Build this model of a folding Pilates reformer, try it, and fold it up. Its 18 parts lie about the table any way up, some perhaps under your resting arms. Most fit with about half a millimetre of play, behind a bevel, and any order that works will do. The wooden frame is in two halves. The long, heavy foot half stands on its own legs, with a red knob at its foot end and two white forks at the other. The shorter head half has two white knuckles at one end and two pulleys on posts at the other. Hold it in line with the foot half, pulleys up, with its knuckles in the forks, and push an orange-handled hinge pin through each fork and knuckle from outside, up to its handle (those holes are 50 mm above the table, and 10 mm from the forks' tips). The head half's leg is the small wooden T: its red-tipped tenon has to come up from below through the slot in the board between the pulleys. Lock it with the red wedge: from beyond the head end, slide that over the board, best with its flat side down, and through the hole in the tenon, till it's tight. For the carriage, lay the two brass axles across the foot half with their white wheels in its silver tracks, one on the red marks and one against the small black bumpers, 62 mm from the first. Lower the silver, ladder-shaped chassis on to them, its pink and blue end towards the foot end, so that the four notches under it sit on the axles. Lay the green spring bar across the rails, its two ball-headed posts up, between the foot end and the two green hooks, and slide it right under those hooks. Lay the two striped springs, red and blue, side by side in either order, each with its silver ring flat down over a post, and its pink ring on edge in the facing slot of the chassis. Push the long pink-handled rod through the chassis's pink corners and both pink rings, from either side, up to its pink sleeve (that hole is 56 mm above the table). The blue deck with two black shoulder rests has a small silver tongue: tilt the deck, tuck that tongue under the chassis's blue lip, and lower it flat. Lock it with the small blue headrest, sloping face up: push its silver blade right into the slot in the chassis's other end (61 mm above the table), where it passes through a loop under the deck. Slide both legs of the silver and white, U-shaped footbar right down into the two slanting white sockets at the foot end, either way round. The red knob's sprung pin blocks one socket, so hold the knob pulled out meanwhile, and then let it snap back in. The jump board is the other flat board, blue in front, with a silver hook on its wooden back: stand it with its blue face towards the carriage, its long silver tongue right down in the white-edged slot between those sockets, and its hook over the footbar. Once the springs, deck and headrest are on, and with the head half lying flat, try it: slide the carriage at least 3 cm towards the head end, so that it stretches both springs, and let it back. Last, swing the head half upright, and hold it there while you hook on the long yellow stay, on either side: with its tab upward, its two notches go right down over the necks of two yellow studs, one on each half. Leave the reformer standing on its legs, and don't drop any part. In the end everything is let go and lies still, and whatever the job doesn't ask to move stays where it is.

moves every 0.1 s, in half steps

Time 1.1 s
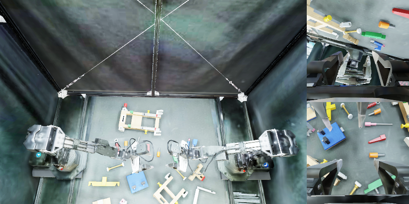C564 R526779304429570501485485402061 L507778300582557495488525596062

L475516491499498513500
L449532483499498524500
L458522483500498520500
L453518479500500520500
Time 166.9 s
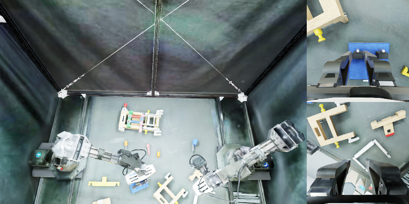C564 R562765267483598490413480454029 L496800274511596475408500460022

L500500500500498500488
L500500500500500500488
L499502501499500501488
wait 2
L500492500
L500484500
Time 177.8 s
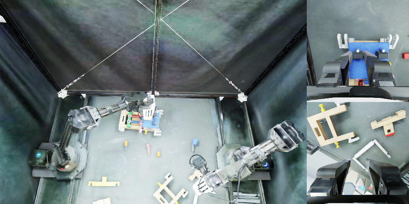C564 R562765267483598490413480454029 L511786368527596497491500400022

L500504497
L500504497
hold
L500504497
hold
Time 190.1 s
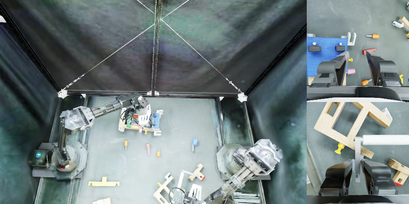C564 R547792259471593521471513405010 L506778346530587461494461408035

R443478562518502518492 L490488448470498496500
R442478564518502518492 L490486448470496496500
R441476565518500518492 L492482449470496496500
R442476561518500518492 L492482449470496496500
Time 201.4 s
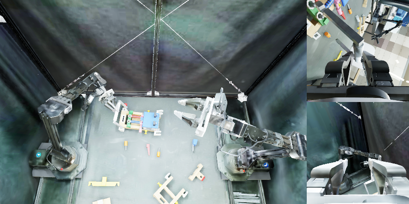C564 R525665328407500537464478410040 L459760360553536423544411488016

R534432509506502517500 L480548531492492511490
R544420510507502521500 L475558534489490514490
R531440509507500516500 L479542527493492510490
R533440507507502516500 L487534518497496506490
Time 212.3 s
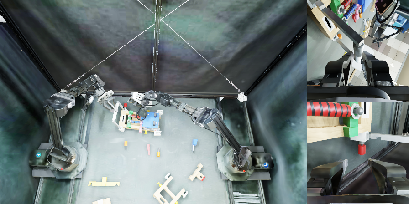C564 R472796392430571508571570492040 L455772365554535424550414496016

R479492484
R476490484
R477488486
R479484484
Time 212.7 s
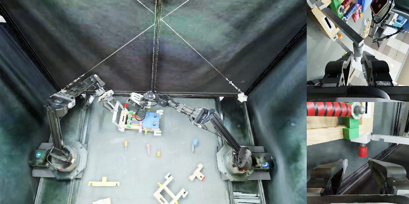C564 R470798392430571508571570491040 L455772365554535424550414496016

R483482483
R487478484
R489474483
R489476483
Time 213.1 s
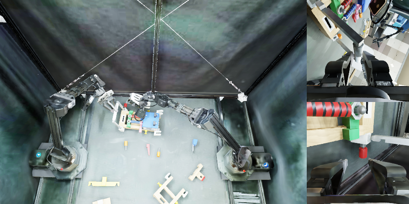C564 R470799392430571508571570492040 L455772365554535424550414496016

R490474484
R489476486
R493476493
R494478497
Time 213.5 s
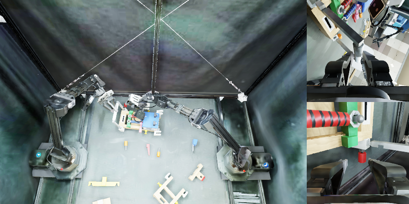C564 R469798389430572506571570492040 L455772365554535424550414496016

R497478503
R500484503
R500490503
hold
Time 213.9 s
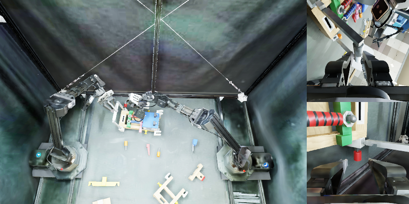C564 R468796389429571507570571492040 L455772365554535424550414496016

hold
hold
R493512504
R484518504
R484532504
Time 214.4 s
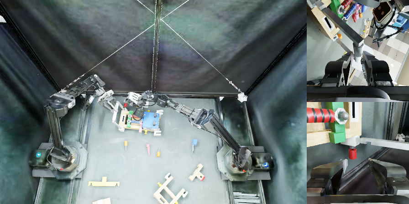C564 R467794391428569508569572493040 L455772365554535424550414496016

R489546500
R487544496
R487540493
R489542492
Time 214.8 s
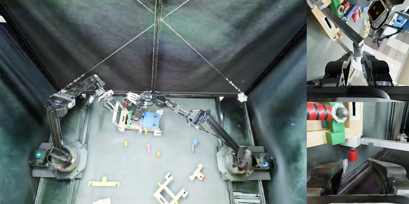C564 R464796391428569508569572492040 L455772365554535424550414496016

R490536493
R493536496
R493536493
R499532496
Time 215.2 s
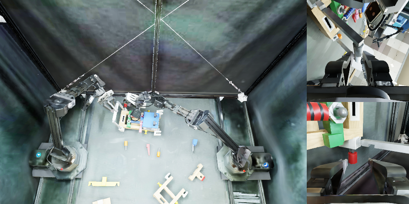C564 R463798391428569508569572493040 L455772365554535424550414496016

R500532494
R501530493
R501530493
R501530493
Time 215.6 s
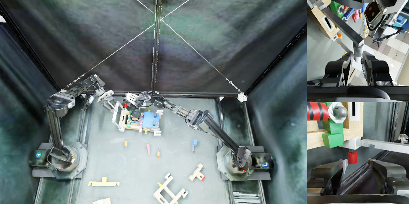C564 R463799391429570508569572492040 L455772365554535424550414496016

R501528493
R501522493499500496467
R501512496500500497467
R501508499499500499480
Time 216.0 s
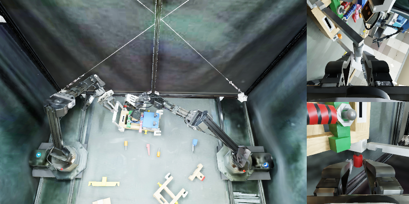C564 R463801391430571507570571492018 L455772365554535424550414496016

R500504500500500500491
R499504499500500500491
R499504499500500500491
R499504499
hold
hold
R499504499
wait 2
R499504499
R499504499
R499504499
R499506499
R500504503
R500504506
R500502511
R500502514
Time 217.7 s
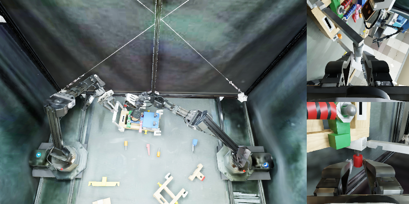C564 R463801392430571507570571492018 L455772365554535424550414495016

R501504513
R500504511
R500504511
R501502513
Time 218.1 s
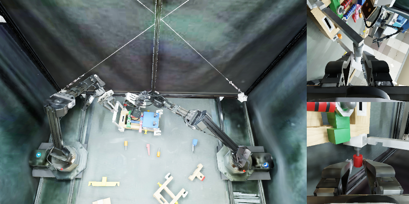C564 R463801393430571507570571493018 L455772365554535424550414495016

R503502514
R504504513
R504502513
R503504508
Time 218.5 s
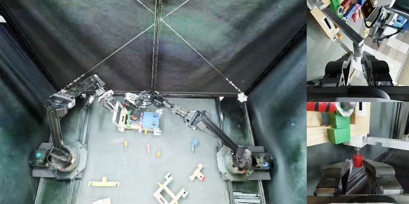C564 R463801393430571506570571493018 L455772365554535424550414496016

R504502510
R504504510
R504504510
R504504510
R504504510 L499496501499498501490
R504502510 L496492501
R504504510 L494488503500496503490
R504504510 L493486504499496504490
R504504510 L497490503
R504504510 L497498503
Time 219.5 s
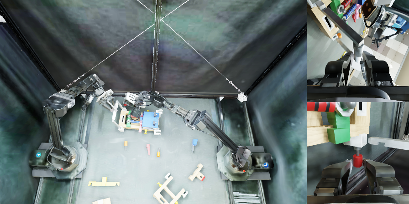C564 R463801393430571506570571493018 L454772366555535424551414497016

R504504510 L501502501
R504502510 L501506501
R504504510 L501506501
R504504510 L500504500
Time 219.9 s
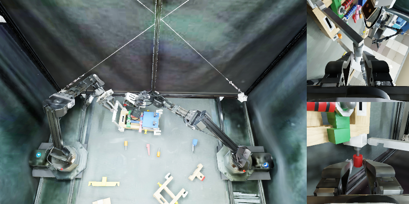C564 R463801393430571506570571493018 L455772366555536424551414497016

R504502510
R504504510
R504504510
R504504510
R504504510
R504502510
R504504510
R504504510 L500502497
R504504510 L500502497501498501490
R504500510 L500504497
R504502510 L500504497
R504502510 L501504499
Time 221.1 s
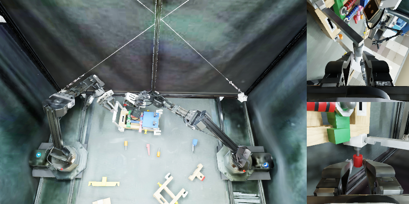C564 R463801393430571506570571493018 L455774366555536425552415498016

R504504510 L503506500
R506504511 L503508500
R504504510 L503510500
R504504510 L504512499
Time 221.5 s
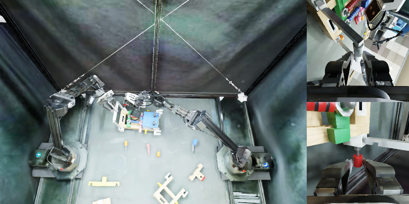C564 R463801393430571506570571493018 L455775366556536425552415497016

R506504511 L504514499
R506504511 L506516497
R503500511 L506520497
R504504510 L506520500
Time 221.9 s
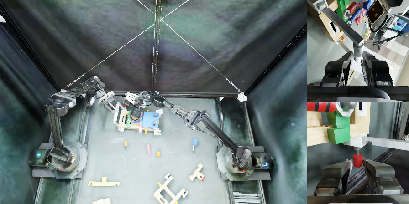C564 R463801393430571506570571493018 L456777366556536425552415497016

R504504510 L504518499
R504504510 L504518499
R504506510 L504520499
R503504508 L504518499
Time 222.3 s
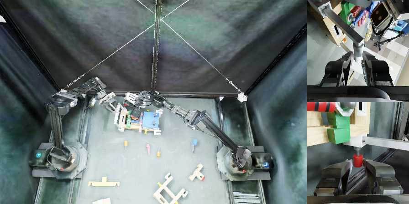C564 R463801393430571506570571493018 L456780366556536425552415497016

R504502510 L504518499
R504502510 L503514500
R504502510 L503510500
R504502510 L501508499
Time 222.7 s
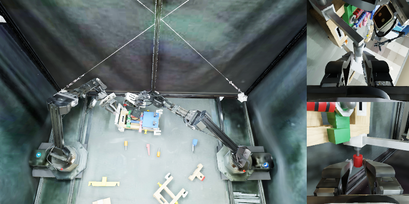C564 R463801393430571506570571493018 L457782366556536425552415497016

R504504510 L501506499
R504502510 L501508499
R506506508 L501506499
R504504510 L501506499
R504502510 L501508499
R504502510 L503508500
R504502510 L501510499
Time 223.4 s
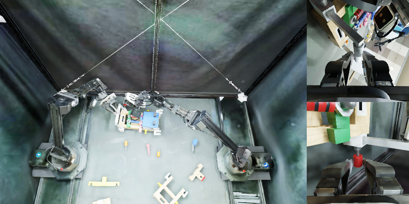C564 R463801393430571506570571493018 L457782366556536425552414497016

R504504510 L503510500
R504502510 L500500500
R504502510 L500500500
R504502510
R504502510
R501502504
R503502503
R503500497
R503502494500500500490
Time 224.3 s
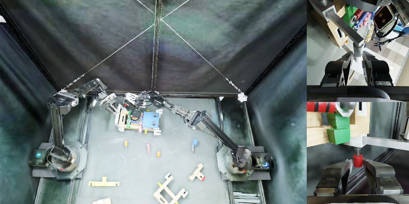C564 R463801393429570507570571492018 L457782366556536425552414497016

R503502489
R503502489
R503502492500500497524
R503500494500500497524
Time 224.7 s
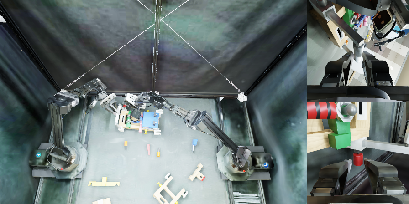C564 R462801392429570507570571493030 L457782366556536425552414497016

R503500497499500499517
R504498499
R506498503
R504500501
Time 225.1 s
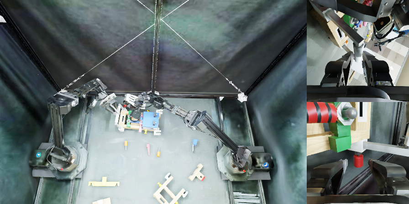C564 R462802391430571506570571492040 L457782366556536425552414497016

R504496504
R513492501
R520482500
R524462501
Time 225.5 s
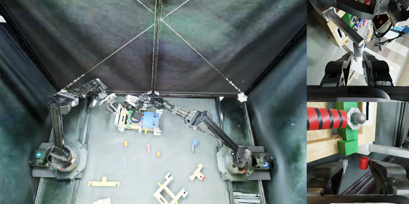C564 R465802389431572504572569491040 L457782366556536425552414497016

R527450507
R531448511
R533448516
R523456517504502504500
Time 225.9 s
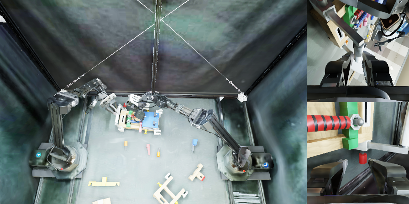C564 R469798389431572504572569491040 L457782366556536425552414497016

R510464516
R504476513
R503478511
R500478511
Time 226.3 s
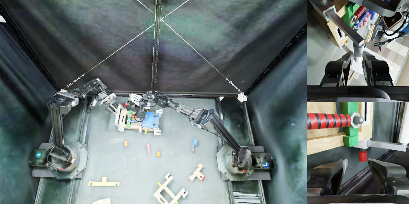C564 R470797389431572505572569491040 L457782366556536425552414497016

R501474513
R501480513
R501486510
R499492504
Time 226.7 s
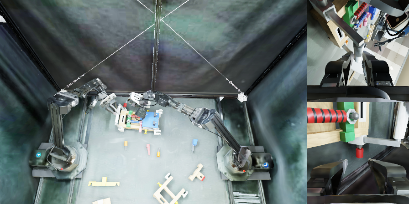C564 R470795390430571506571570492040 L457782366556536425552414497016

hold
hold
hold
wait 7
L500500500500500500516
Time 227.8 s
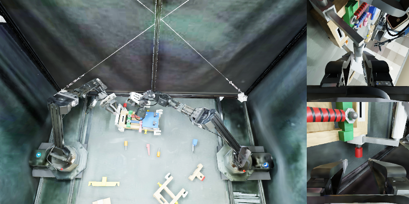C564 R470794390430571506570570492040 L457782366556536425552415497018

L499500501500500500516
L500498500500500500512
hold
L501496499
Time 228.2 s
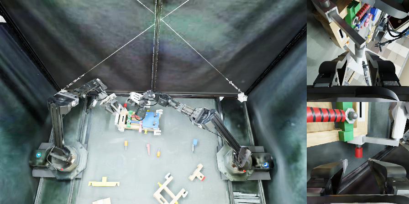C564 R470794390430571506571570492040 L457783366555537425552415497030

hold
L499496499
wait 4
R511476489497500497500 L492494508
R524454473496498493500 L486488520
R537438463494500492500 L479480527501502499500
R540438458494500492500 L475472534504502499500
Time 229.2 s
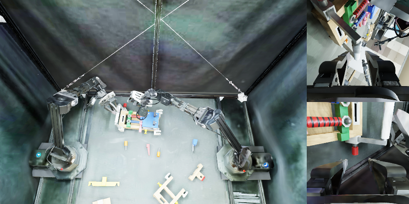C564 R474786388432573505572569492040 L455780368555536424551414496030

R541446456493500490500 L475470534504502499500
R551442443490502487500 L493450501514512494500
R565440432490502484500 L511430469523520489500
R568448435490502484500 L524424448527524487500
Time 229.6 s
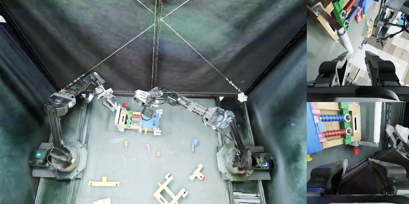C564 R483773380436577503576564488040 L455771367551540424547413486030

R567464439490504484500 L526436438524526487500
R564480445492504483500 L521448439520522489500
R565484446492504483500 L517452441518522487517
R568490446492506483500 L514454438518522487517
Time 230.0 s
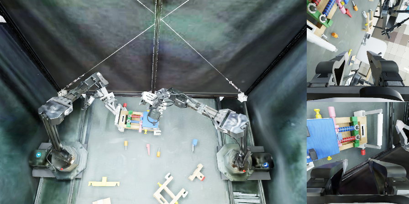C564 R494765372442582502580557483040 L459761357544546423537413469042

R569492448492506483500 L514456438518520487510
R571496449493506482500 L510460436518520487500
R574500449493506482500 L510460434518520487500
R572502451494508483500 L507464434517522489500
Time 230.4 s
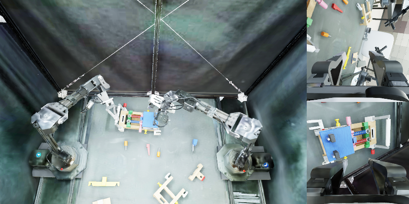C564 R506760365449586503584551479040 L461753345538551423526414456047

R574506452494508483500 L509474435518522487500
R576512452494508480500 L510484434517522489500
R575514453494508480500 L510492434516520487500
R576516455494508480500 L513502434516520487500
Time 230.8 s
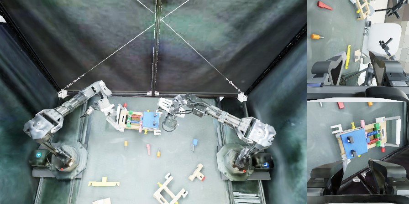C564 R519757358456589505586544473040 L462749333532556424513418444047

R578518456494508480500 L513510434516522487500
R578520459493508482500 L514514435516520487500
R578522459496508482500 L513516434514522489500
R579526460496510482500 L510518434514522489500
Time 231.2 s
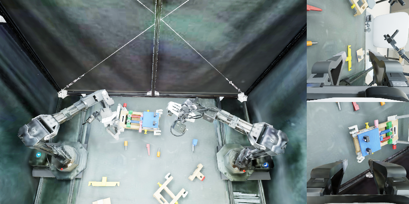C564 R532756352462592506587538468040 L465750321527561426498423436047

R578530459496510482500 L507518436514522489500
R581536462496510479500 L503520438513522487500
R581542465496512479500 L503520438514522486500
R579544466496512479500 L500522441513520487500
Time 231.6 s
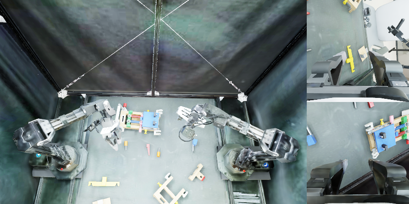C564 R546757347469595509587532462040 L465752309523565428483429431047

R581548468496512479500 L494522432514524486500
R579550469497512477500 L490526428516526482500
R559546475499508482500 L493520445513522487500
R547544479497506483500 L490522445511522486500
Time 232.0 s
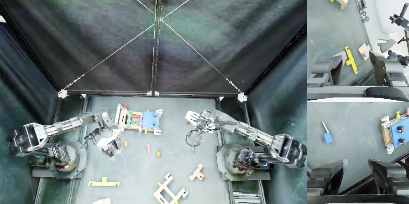C564 R558760343476596512586527456040 L463754298519569430466438429047

R545544483496506484500 L486526441513524484500
R534540486496504484500 L487522450510520487500
R520534492496502487500 L483524449511522486500
R510530493494500489500 L479526445511526483500
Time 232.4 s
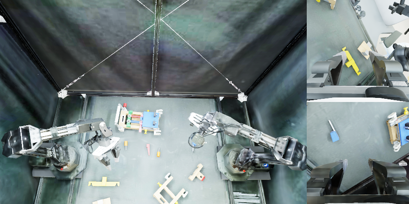C564 R562761342479597514585525454040 L460757288517572432451447431047

R507530493494500492500 L484522456510520487500
R506530494494500492500 L479524456510522487500
R506528494494500492500 L472528449511526483500
R504522496496500493500 L465530439513532479500
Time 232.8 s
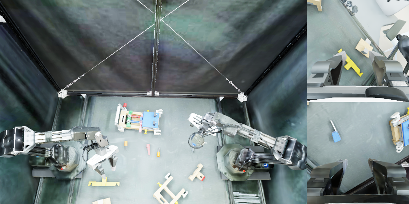C564 R563763341481597512586523454040 L455760278515574435435457437047

R501516496497500494500 L462532439514534477500
R500510497 L459538445513532476500
R500504500 L458544446513534476500
L469558455514530480500
